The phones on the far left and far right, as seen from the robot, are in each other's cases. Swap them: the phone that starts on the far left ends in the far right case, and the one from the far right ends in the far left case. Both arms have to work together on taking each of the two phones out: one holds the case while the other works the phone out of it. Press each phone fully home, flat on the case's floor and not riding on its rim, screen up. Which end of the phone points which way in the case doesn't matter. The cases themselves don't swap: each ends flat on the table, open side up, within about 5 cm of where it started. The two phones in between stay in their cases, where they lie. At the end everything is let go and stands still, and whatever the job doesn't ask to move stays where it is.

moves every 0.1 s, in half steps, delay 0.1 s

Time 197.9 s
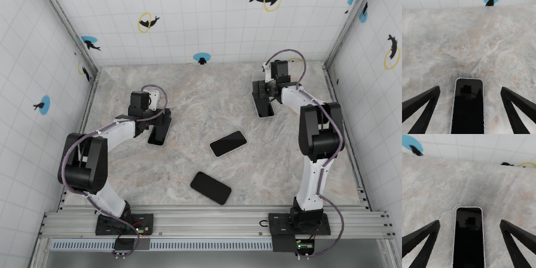C560 R555714430490574567599500515093 L447716402520572566597492479092

R501502494
hold
hold
hold
hold
hold
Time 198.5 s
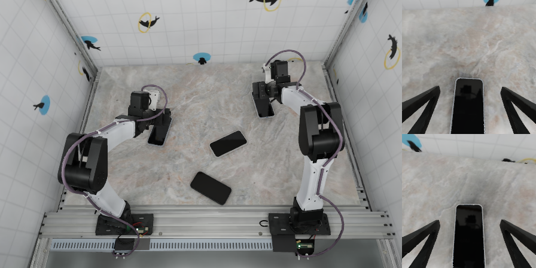C560 R556715429490575565599500515093 L447716402520572566597492479092

hold
R498496502
R498496502
R498496502
R498496502
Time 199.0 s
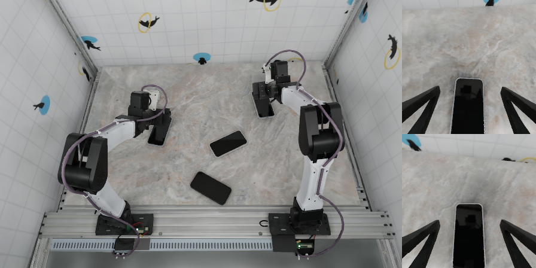C560 R556715429490575565599500515093 L447716402520572566597492479092

R498496502
hold
hold
hold
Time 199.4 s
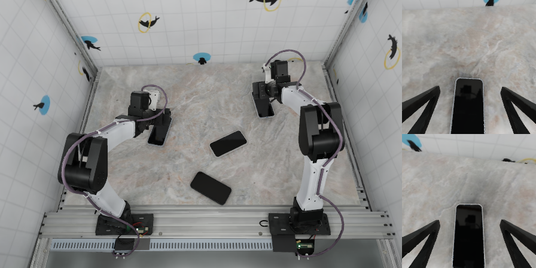C560 R556715429490575565599500515093 L447716402520572566597492479092

done
